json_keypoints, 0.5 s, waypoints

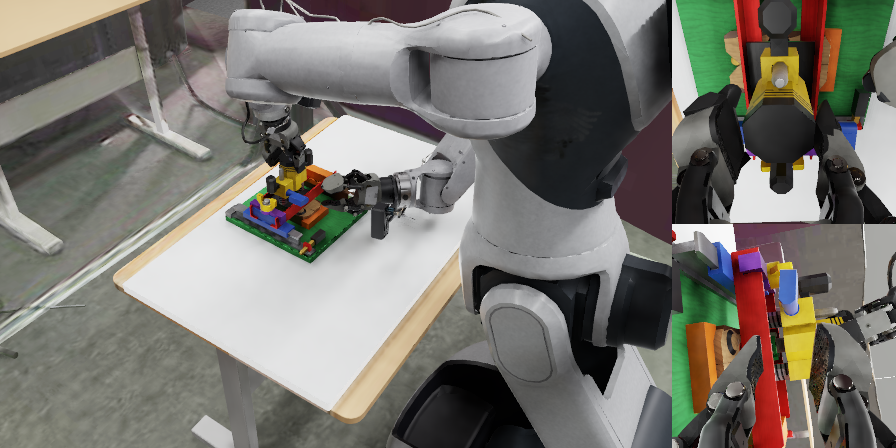R 381 -3 98, 71 71 3, 9 -14 99, 33. L 468 0 146, -1 -26 -96, -100 2 0, 45. Camera -219 846 883, 43 -64 -64, -83 -56 0
{"right": {"points": [295.6, -87.4, 93.9, 378.1, 0.9, 71.4, 383.0, -6.3, 124.0]}, "left": {"points": [469.4, 31.4, 261.8, 435.5, 0.3, 146.2, 501.0, -0.9, 145.9]}}

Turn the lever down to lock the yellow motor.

{"right": {"points": [296.1, -88.0, 95.3, 379.1, 0.1, 72.8, 383.9, -7.7, 126.7]}, "left": {"points": [469.4, 31.4, 261.8, 458.2, -0.1, 146.1, 478.2, -0.4, 146.0]}}
